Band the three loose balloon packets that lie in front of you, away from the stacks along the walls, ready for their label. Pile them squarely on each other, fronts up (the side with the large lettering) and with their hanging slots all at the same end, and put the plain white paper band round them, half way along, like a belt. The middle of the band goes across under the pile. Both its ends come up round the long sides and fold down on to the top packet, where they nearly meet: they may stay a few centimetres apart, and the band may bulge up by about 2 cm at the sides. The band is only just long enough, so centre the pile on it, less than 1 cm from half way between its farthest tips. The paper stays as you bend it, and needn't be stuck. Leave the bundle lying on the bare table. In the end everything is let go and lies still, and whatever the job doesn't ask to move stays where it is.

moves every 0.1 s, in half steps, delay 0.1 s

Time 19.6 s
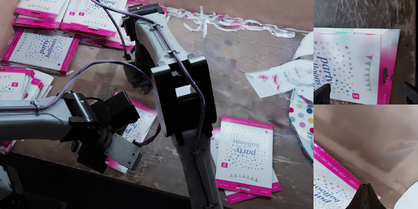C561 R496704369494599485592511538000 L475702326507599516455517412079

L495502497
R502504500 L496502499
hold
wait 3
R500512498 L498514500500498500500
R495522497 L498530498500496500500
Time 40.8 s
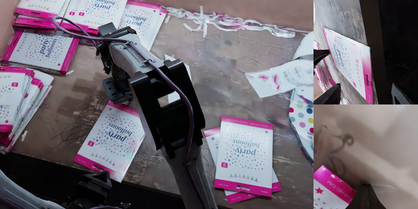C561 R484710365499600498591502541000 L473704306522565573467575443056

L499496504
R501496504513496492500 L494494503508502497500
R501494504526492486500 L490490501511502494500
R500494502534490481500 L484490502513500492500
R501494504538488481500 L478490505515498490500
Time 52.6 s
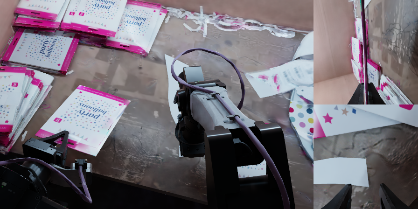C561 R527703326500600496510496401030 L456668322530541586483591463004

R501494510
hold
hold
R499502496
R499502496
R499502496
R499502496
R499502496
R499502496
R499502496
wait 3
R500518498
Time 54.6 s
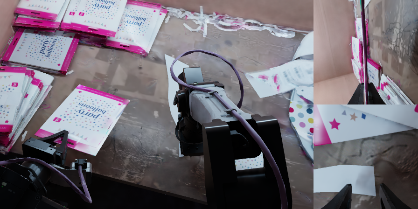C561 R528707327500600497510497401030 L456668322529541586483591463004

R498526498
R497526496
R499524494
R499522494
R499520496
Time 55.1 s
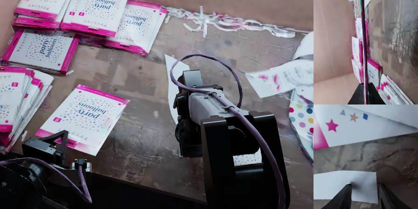C561 R528709328500600498510498401030 L456668322529541586483591463004

R499520494500498500485
R499518492500498500485
R499516492498498500477
R499512494498498500484
R500512498500498500493
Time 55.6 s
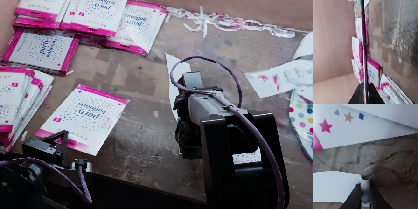C561 R528710327500600497510497401008 L456668322529541586483591463004

R500512498500498500493
R500512498500498500493
R499512496
R499510494
R499510494
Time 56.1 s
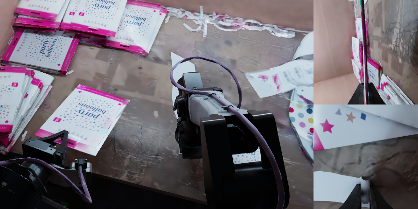C561 R528710327500600497510497401008 L456668322529541586483591463004

R499510494
R499510494
R499510494
R499510494
R499510494
R499510494
R499510494
R499498494
R499486494
R508482497498492500493
R517476504500484500493
R527472506500478500493
R533470507500474500493
R534468513502468500493
R535466517504464499493
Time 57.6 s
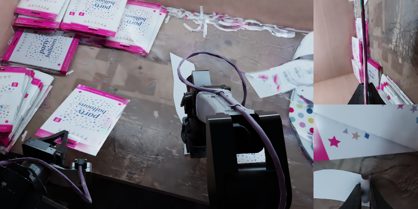C561 R533709328500600496520496402008 L456668322529541586483591463004

R537466521504460499493
R542468522504456499493
R544474524502454500493
R546480526502452500493
R546488526500450500493
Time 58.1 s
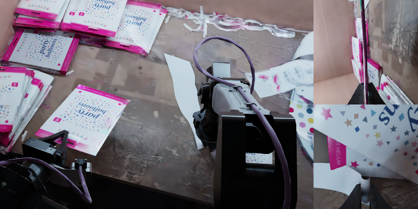C561 R541706332500600498541498409008 L456668322529541586483591463004

R546490528500448500493
R545490530500446498493
R543488534500444500493
R543488536500444500493
R544488538500446500493
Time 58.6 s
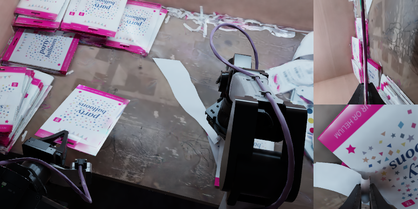C561 R550706339500600498566499425008 L456668322529541586483591463004

R542490539500446500493
R538490537500446500493
R536490537500448500493
R534488538500450500493
R532488538500452500493
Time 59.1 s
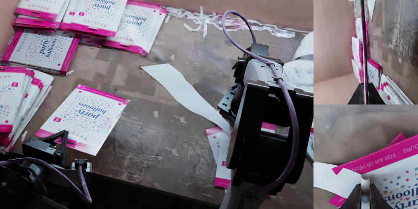C561 R558706347500600499585499447008 L456668322529541586483591463004

R529488536498452500493
R525490535498456500493
R523490533498458500493
R518498530498460500493
R518506526498464500493
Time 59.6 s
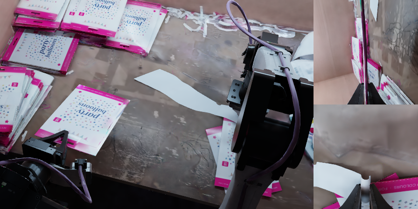C561 R563706355500600499595499470008 L456668322529541586483591463004

R515510524498468500493
R514512524500470500493
R511510519500478500493
R508514513502486500493
R508514513502492500514
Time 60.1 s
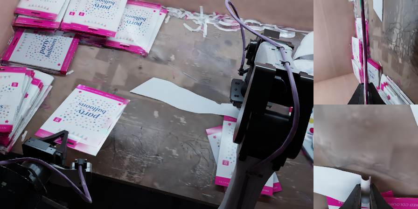C561 R564708357500600497599500485008 L456668322529541586483591463004

R508512511504496499508
R508506511504498497517
R503496510502498500509
R501470508502500500510
R499442508502498502505
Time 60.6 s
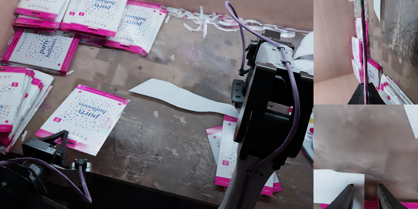C561 R566709358502600497599498487027 L456668322529541586483591463004

R497446510
R497454506
R494466503
R496468503
R497468506
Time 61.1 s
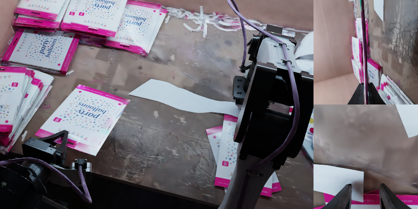C561 R566706358501600496599498487030 L456668322529541586483591463004

R497468508506500501500
R497470510506500501500
R499474510506500501500
R497486506
R496498501
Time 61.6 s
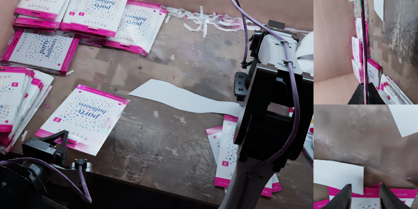C561 R566702359502600499599498487030 L456668322529541586483591463004

R498504498
R498504498
R500504500
R500504500
R500504500
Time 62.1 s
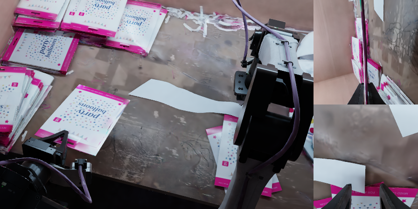C561 R566702359501600499599499487030 L456668322529541586483591463004

R500504500
R500504500
R500504500
R500504500
R500504500
R500504500
R500504500
R500504500
R500504500
hold
R512494484502516498508
R522484471503532495508
R530482457505544493511
R536472455509552491508
R539470458513556490512
R539476460512556488508
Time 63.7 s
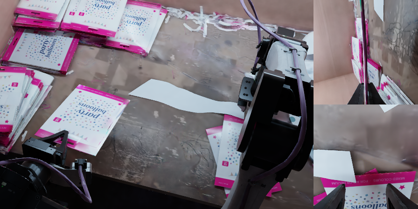C561 R570700351501600499594499466047 L456668322529541586483591463004

R541484458512558488512
R541488458510558486508
R541490458510558486512
R543488460512558486508
R543490458512558484512
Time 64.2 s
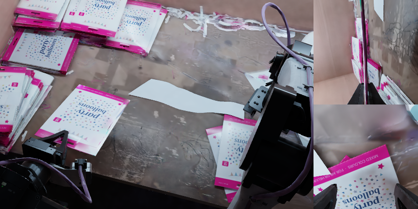C561 R576700342505600502577497437065 L456668322529541586483591463004

R543492458512558484508
R543494458510558484511
R543498458510558484507
R543504458510554484500
R539508462508550485500
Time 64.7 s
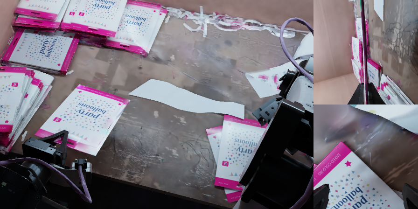C561 R582701332511599502552497415079 L456668322529541586483591463004

R534506469508542485500
R531504477508536487500
R526502480506530487500
R524500485506526487500
R522500485504522487500
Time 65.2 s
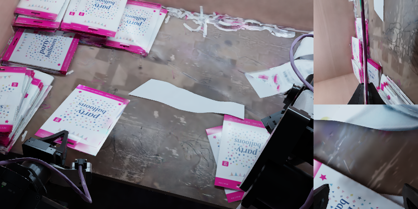C561 R585704327514599502534497406079 L456668322529541586483591463004

R522500483504522487500
R522500483504522487500
R520500483505520489500
R518496487503514490500
R515492492503510490500
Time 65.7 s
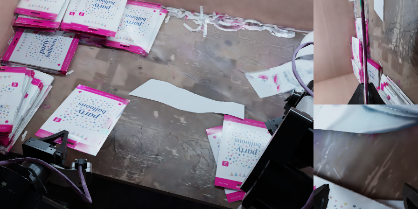C561 R587705325515599502525498403079 L456668322529541586483591463004

R513492492503508490500
R511492492501506492500
R509492493501506492500
R509492493501506492500
R509492493501506492500
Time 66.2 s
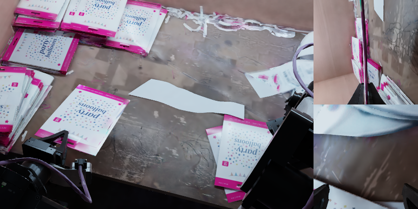C561 R588705324517598502524498403079 L456668322529541586483591463004

R507494495501504494500
R506498497
hold
hold
hold
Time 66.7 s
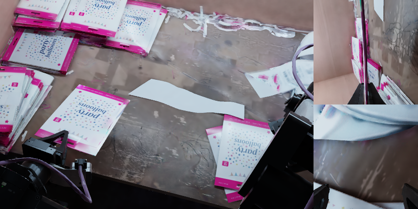C561 R589704324520598502522498402079 L456668322529541586483591463004

hold
R506514503
R515526506498498502500
R511534507
R503542504
R486532502
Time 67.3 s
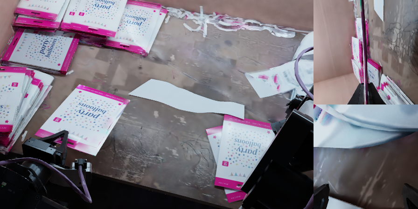C561 R591707324521598502520498402079 L456668322529541586483591463004

R473526496
R458522492
R451512495
R444502492
R437502483
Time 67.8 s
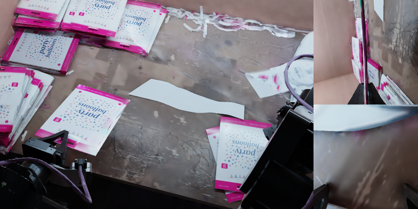C561 R585710322520598502521498402079 L456668322529541586483591463004

R433502483
R428502492498502502500
R421504497
R413504496497506505500
R404506489495506507500
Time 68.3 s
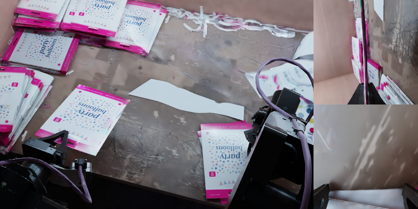C561 R572709321523597504522499402079 L456668322529541586483591463004

R397508486495508509500
R397508482493510509500
R396508480493510511500
R427508482493510509500
R427508482492510513500
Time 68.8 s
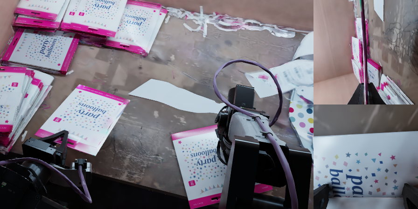C561 R554709322521598505522500402079 L456668322529541586483591463004

R419508481490510518500
R427508482490506518500
R419506485491508519500
R409506486491508523500
R389506489489506526500
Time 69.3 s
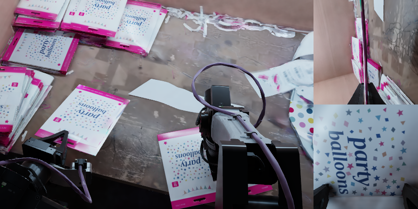C561 R543709321517598503518500402079 L456668322529541586483591463004

R385506490489508526500
R390506493489510524500
R392508491489510524500
R398508490487510522500
R408508489487510522500
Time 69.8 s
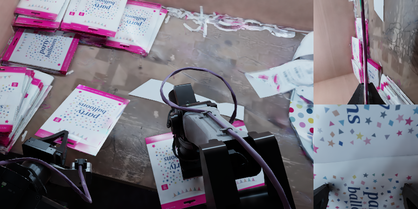C561 R525709321508600503517501401079 L456668322529541586483591463004

R426506488488508518500
R438506489490508516500
R444506490490506514500
R449506493490504512500
R457506494491502511500
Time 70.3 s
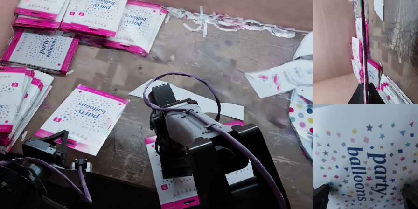C561 R515709321500600500513500401079 L456668322529541586483591463004

R461506493491502509500
R465506493491500509500
R463506493491500507500
R465506495493498507500
R467506495493498507500
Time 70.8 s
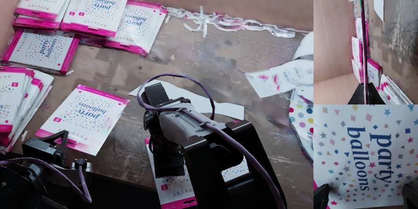C561 R511709321498600500511500401079 L456668322529541586483591463004

R469506494493498507500
R475506493493498507500
R477506493493498505500
R481506493493498505500
R481506493493498505500
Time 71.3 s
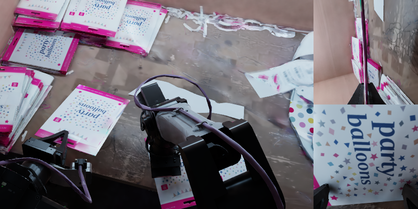C561 R509709321496600500511501401079 L456668322529541586483591463004

R483506492492498503500
R485506492492496503500
R489506491492498503500
R493504493494498501500
R495504493
